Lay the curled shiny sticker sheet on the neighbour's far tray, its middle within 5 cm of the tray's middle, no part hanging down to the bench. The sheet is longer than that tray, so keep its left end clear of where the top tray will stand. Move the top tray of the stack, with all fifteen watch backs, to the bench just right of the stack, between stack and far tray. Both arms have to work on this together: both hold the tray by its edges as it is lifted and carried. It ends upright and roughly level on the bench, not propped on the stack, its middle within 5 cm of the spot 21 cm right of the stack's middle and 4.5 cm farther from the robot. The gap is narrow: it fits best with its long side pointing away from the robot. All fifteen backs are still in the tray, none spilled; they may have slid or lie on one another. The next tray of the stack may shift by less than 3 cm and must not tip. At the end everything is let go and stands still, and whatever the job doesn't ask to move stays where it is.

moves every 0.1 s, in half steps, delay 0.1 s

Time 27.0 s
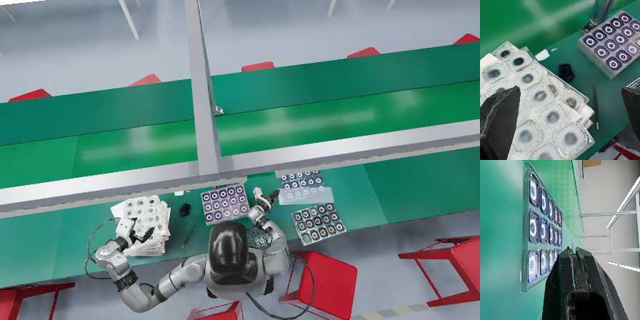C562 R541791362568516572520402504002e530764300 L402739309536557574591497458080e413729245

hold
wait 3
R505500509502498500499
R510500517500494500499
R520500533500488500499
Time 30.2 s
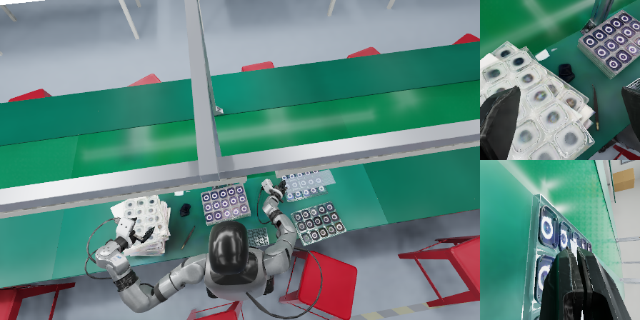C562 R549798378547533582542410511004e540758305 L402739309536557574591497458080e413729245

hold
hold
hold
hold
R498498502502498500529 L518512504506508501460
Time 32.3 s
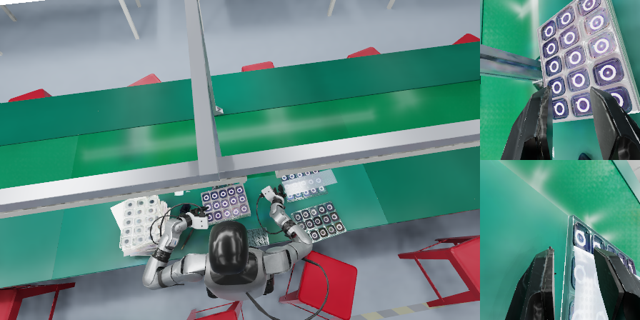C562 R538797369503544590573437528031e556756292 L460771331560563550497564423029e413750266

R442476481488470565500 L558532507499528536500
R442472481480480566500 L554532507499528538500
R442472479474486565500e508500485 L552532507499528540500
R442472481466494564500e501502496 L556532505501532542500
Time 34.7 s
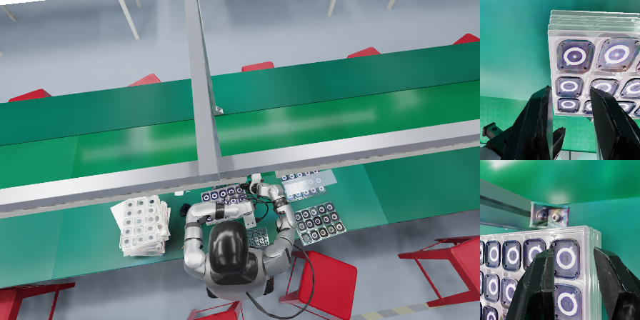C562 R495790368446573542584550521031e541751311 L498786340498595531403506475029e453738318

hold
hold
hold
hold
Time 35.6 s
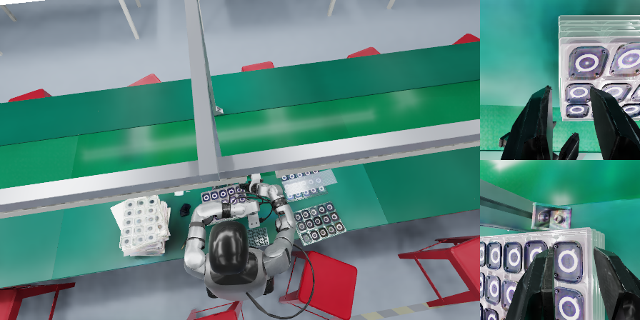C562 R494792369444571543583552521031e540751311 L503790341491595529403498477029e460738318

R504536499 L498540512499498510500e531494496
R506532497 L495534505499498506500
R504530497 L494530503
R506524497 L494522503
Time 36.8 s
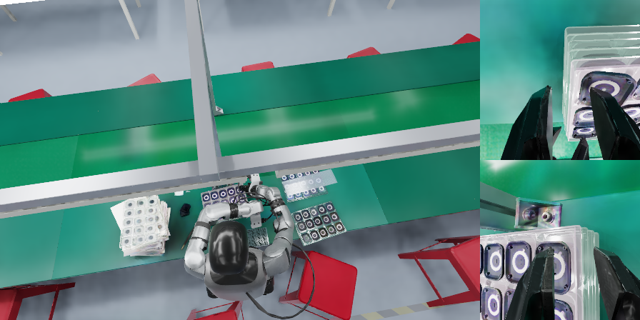C562 R494798369446572543584551520031e538752311 L503798342488595529403494477029e466738317

R502506496 L496504499
R500504498 L496504499
L496504499
L496502499
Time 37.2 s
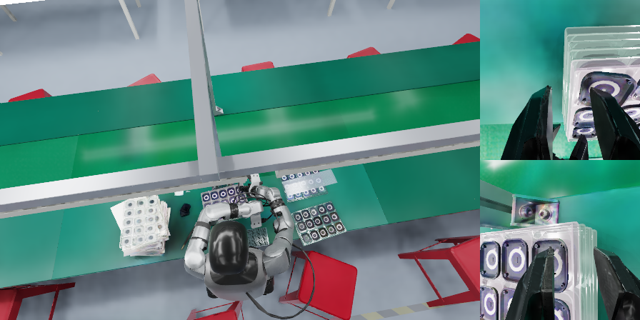C562 R495798368446573542584551520031e538752311 L503798342488595529403494476029e466738317

L496502499
L496502499
L496502499
L496502499
L496502499
L496502501
R502500502500500500469 L498502502498498502471
R504498502500500500469 L500502500498498502471
R504500501500500500481 L510502503501502496485
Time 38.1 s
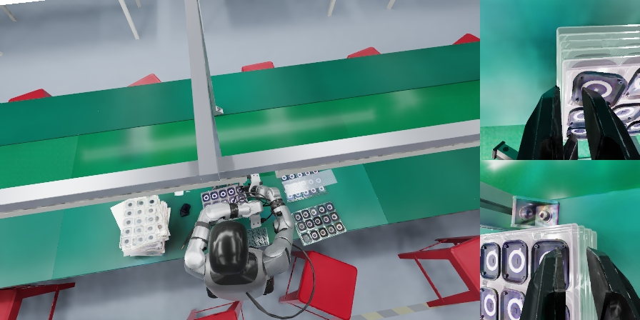C562 R495798369446572543584550520011e538752311 L502798342485595528403493475005e466738317

R499504494498500500490 L506502499
R499504496498500500491 L506502499
R499504496498500502491 L506502499
R499498494 L506496499
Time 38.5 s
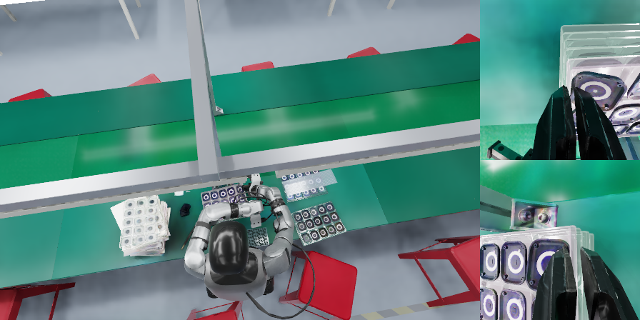C562 R495798369446572544584550520009e538752311 L502798342485595528403492475005e466738317

R499492496 L506490499
R499482496 L506480499
R497474496 L504472499
R496468498 L506468503
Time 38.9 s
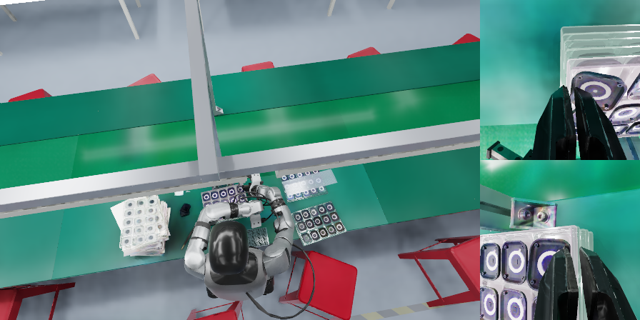C562 R496797369447573543585550519008e539752311 L503796342486595527403493476005e466737317

R496468499 L505468505
R496476499 L507478505
R494484499 L505484505e504482502
R496488501 L505488505e504484502
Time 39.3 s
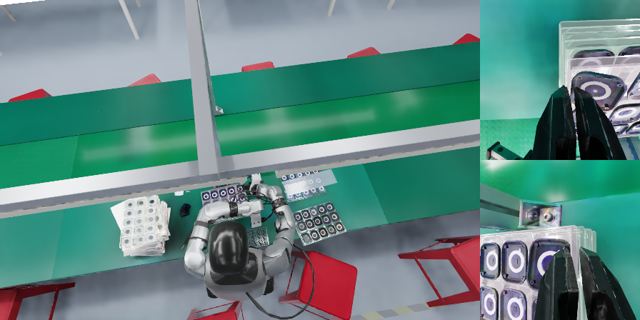C562 R496794368447573543585550519008e540751311 L503794341486595527403492476005e465735318

R496490501 L505492505
R498492502 L505492505
R498492502 L505492505
R496492501 L505492505
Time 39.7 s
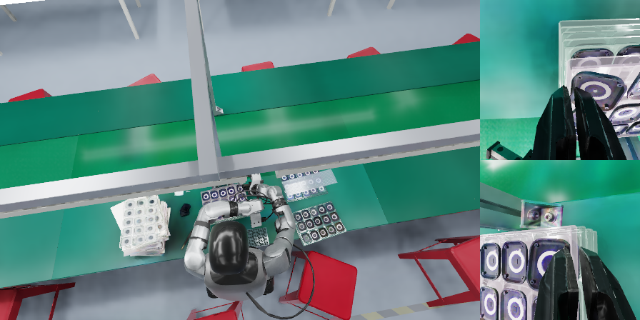C562 R496794368447573543584550519008e540751311 L503793341486595527403492476005e466734318

R496494501 L503494504
R496496499 L504496502
R496498499 L504496502
R496498499 L504498502
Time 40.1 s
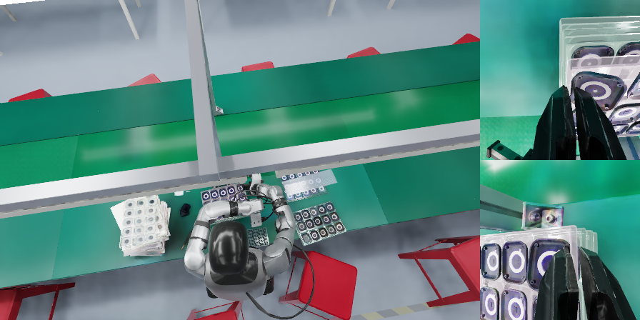C562 R496793369446573543584551519008e540751311 L503793342486595527403493476005e466734318

R496498499
R496500499
hold
hold
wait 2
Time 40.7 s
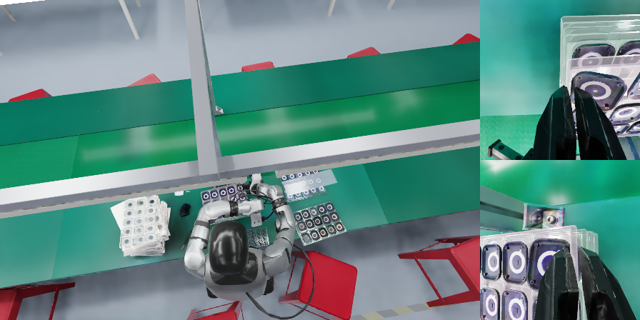C562 R496793369446572543584551519008e540751311 L503793342486595527403493476005e466733318

hold
hold
hold
hold
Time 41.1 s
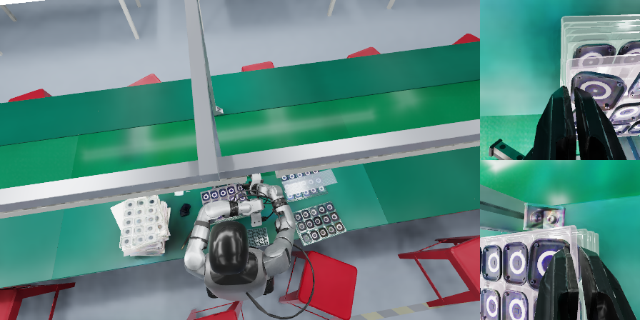C562 R496793369446572543584551519008e540751311 L503793342486595528403493476005e466733318

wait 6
R507498495500502500493 L501500494500502500497
R511498489500506500493 L503500488500506502497
R523498479502512502493 L507500475499512504497
R530496472501518506493 L510500467501516506497
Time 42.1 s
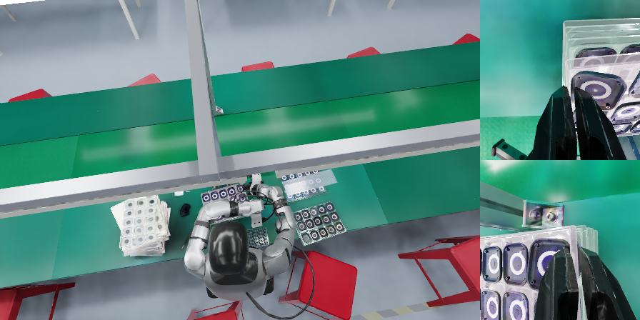C562 R497793367447572544584551517008e542754308 L504793340487595527402493479005e466733318

R539494463501524508493 L513500457503522508497
R546492457501528508493 L512500451503526508497
R552490452501532504493 L515500447503530506497e514482498
R555488450504534502493 L515498445501532504497e514480498
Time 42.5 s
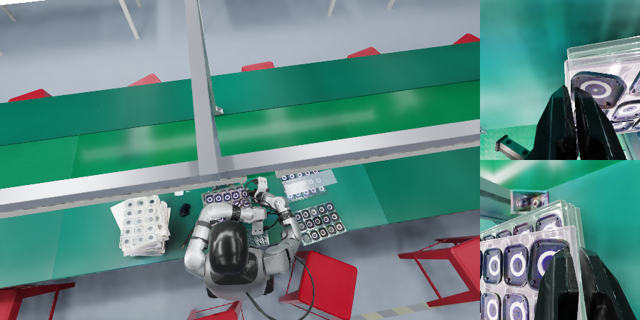C562 R504794359452571552584554504008e547760296 L508792331489595530401490495005e468733317

R559490445502538500493 L515502441500534502497
R562492441502538500493e502534404 L514504439500534502497
R568490444502542500493e492530402 L515504445502538502497
R575488449504544499493 L516504452502540502497
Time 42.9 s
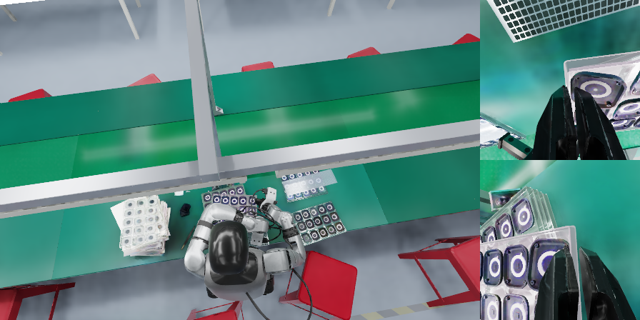C562 R514793349464570561582556484008e549765281 L512792321496595532402490517005e471730317

R580490456502546496493 L522504467500546502497
R581492464502550496493 L521504476500548502497
R579494478502552496493 L519506496501548504497
R576496485501552496493 L519506508499548504497
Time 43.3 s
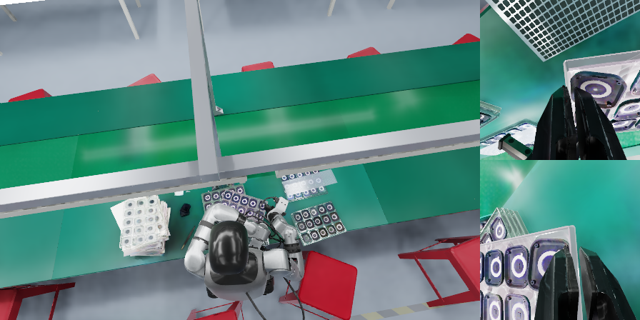C562 R527792342483570570574555462008e546768268 L517792316506594532411491545005e473728316

R572498491501552496493 L514506520499548504497
R566500492498550498493 L509508523499548504497
R554502491498550498493 L501508526500548502497
R535502490498532498493e475508491 L496508518498530502497e494494503
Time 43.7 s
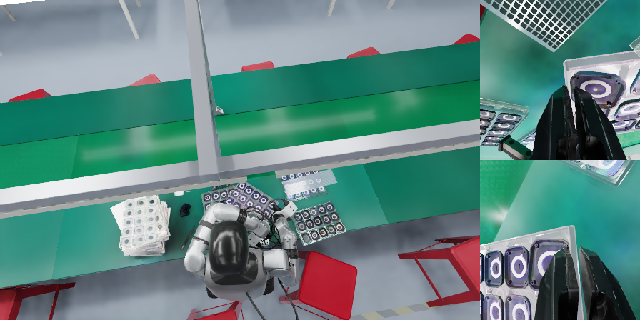C562 R538792342505570571559555442008e541769265 L520792320516594530429490569004e474725316

R530502490499532496493 L494508519498530504497
R521502491497520496493e493502495 L494506513498518504497e496498501
R515502492499514496493e507496495 L491506509499510504497e496500501
R513500492499518496493 L490506513500514502497
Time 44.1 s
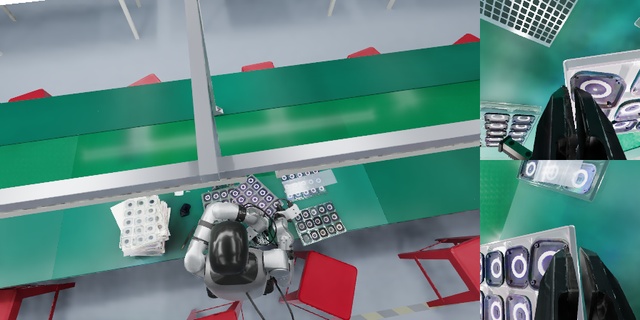C562 R541792342515569570551555435008e537771264 L521792323520594527439490578004e473723316

R511504489496518498493e499500494 L489506511500512502497e494498501
R509504489496512498493e505498495 L489508507498508504497e496498501
R505502491497502496493e521492495 L492506503e498502500
R511504489498516498493 L489508511499512504497
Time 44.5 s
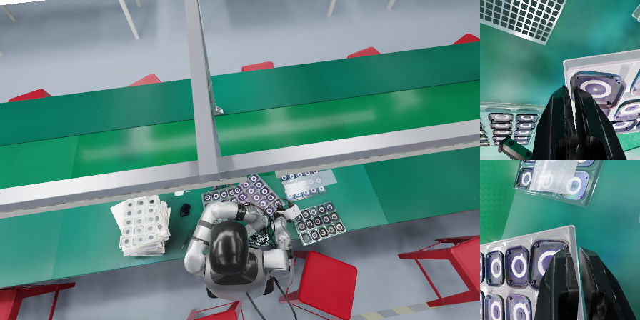C562 R542791342520569569547555431008e538770264 L521791324522594525444491582004e472722316

R510506487496516498493e499500496 L489508511499512504497e496498501
R509504489496512498493e506498497 L489508507499508504497e496500501
R509502489497518496493 L490506513500514502497
R507504489496516498493e498500500 L488506513500512502497e496498501
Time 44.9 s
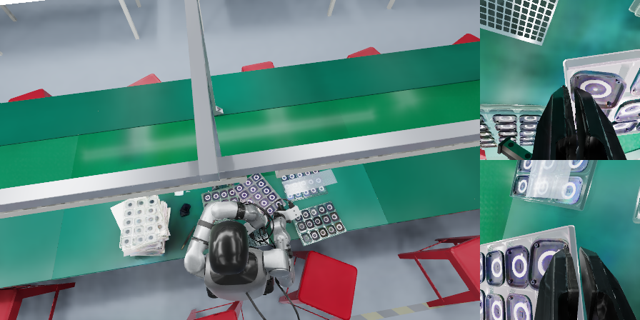C562 R543791341525570567541555427008e539770265 L520792325523594523451491587004e472722316

R507504491499512496493e506498499 L489506511499508504497e496500501
R505504493499502496493e523492497 L493506505e498502500
R507506489496516498493 L488506513500512502497
R507506489496516498493e498500502 L491506511500510502497e496498501
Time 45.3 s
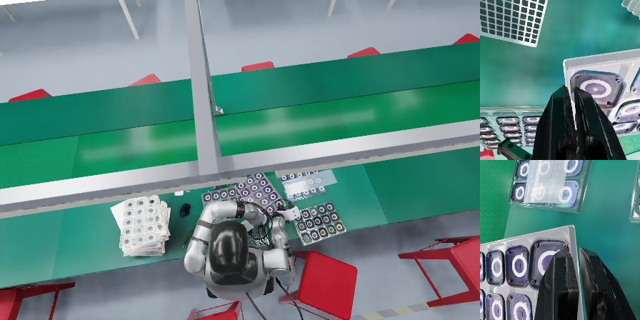C562 R544791341529570566536556425008e539770266 L520792326524594522457490590004e472721316

R507504489497512496493e506498501 L491506509500506502497e498500502
R507504489497514496493 L494506513500510502497
R507504489497514496493e500500502 L493506511500510502497e498500502
R507504491499510496493e506498501 L491506509502506502497e498500502
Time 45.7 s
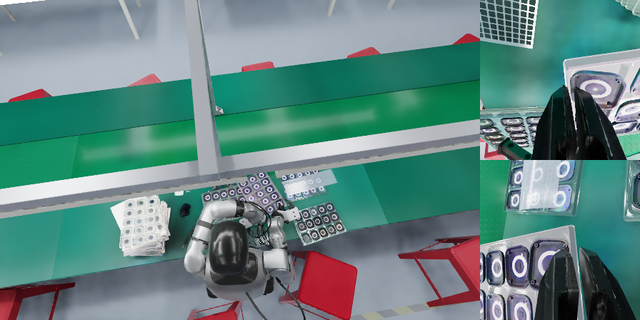C562 R544792341534570562529555422008e539770267 L519792328526595519465490593004e472721316

R505502491499502496493e520494499 L493506505e496502501
R505502489497512496493 L491506511500508500497
R503504488496512498493e499500504 L491506511500508502497e496500501
R507502491497516496493 L490506517500512502497
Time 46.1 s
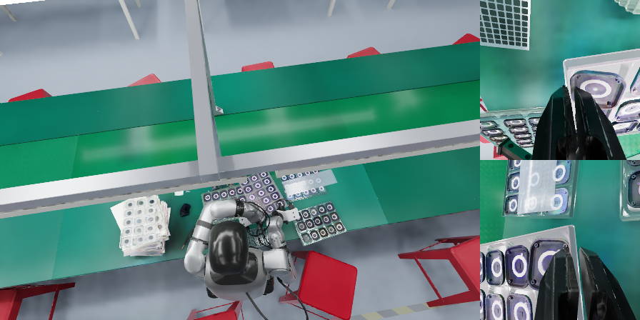C562 R544792340537571561525555420008e540770268 L519792329527595518469490595004e471720316

R507502491499510496493e502500502 L495506511e498500500
R505502491499506496493e508498501 L493504509e498500502
R505502491499510496493 L493504511500504500497
R505502491499508496493e503500504 L493504509e498502502
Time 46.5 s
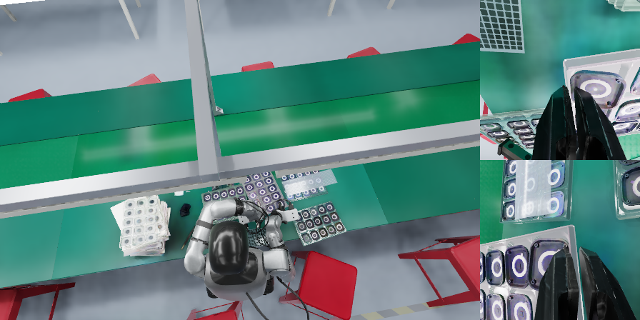C562 R545792340540570559522555419008e539771269 L519792330528595517474491596004e471720316

R505502491499510496493 L493506511502504500497
R505502491497508496493 L495504511500504500497
R505502491497508496493 L495504509
R505502493499504496493 L495504507
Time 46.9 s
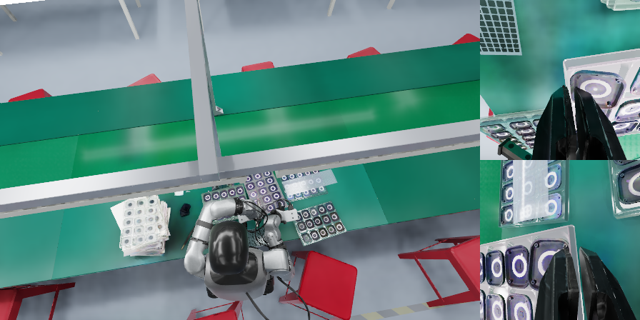C562 R545792340542571557518555418008e539771270 L518792331528595515478491597004e471720316

R505502493 L495504505
R505500493 L495504505
R505502491 L495504505
R505502493 L495504505
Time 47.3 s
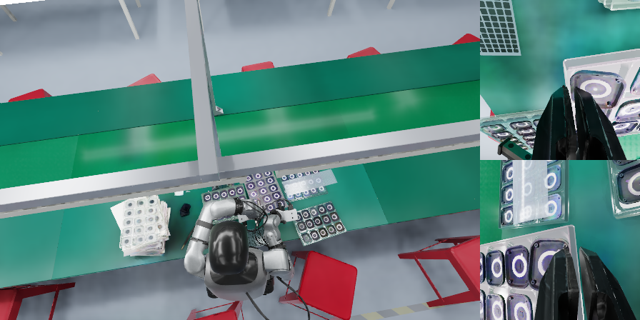C562 R545792340543570557518555418008e538771271 L518792331528595515478491597004e471720316

R505502495 L495504505
R502500496 L497502506
R502500496 L497502506
R502500496 L497502506
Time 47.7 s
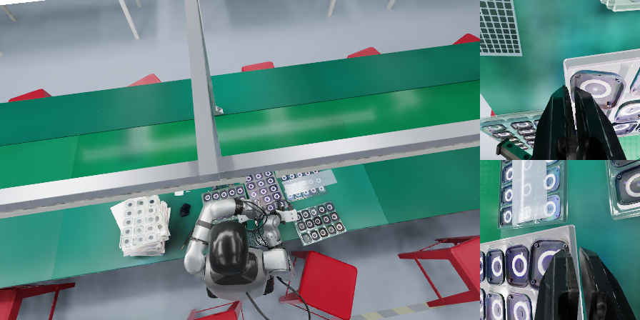C562 R545792340544570557519555418008e538771270 L518792331529595515478492597004e471720316

R502502496 L498502504
L498500502
hold
hold
